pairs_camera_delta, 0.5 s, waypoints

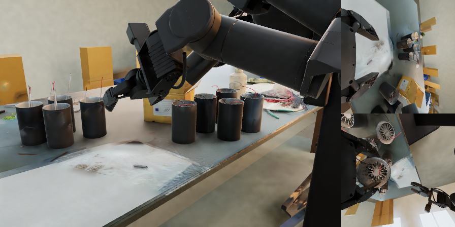R 118 -193 969, -61 78 -13, -70 -61 -37, 88. L -110 -18 733, -41 38 83, 86 -15 49, 108. Camera 415, 0 -95 -31

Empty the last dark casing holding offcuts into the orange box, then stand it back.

R: position x=-18 y=-67 z=+94 rotation rx=+5.9 ry=+2.1 rz=+24.8 grip=-40
